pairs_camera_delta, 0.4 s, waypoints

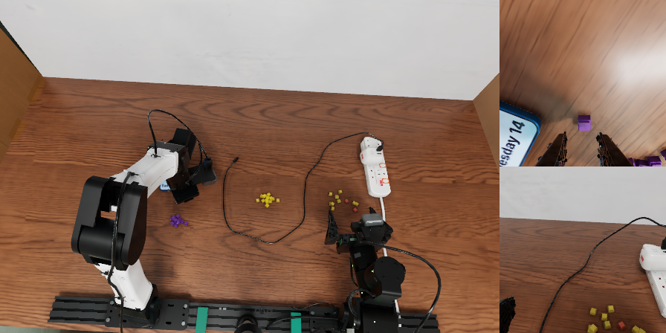R 250 115 751, -5 -82 56, 100 -6 0, 95. L -189 82 911, -2 44 90, 45 81 -39, 17. Camera 884, 2 -46 -89

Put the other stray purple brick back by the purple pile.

R: position x=+0 y=+0 z=+0 rotation rx=+0.1 ry=+0.0 rz=+0.0 | L: position x=-1 y=+10 z=+18 rotation rx=-1.5 ry=-2.0 rz=-3.1 grip=+1
